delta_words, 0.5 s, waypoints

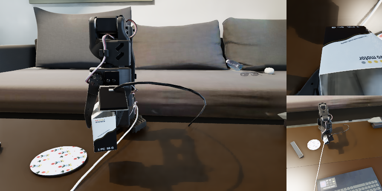R -65 128 335, -1 100 -7, -97 -2 -23, 37. Camera 220, 0 25 97, 100 0 0

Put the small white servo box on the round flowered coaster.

R left 87 down 13 away 24 tipnear 1 cw 21 tipleft 1 close 5
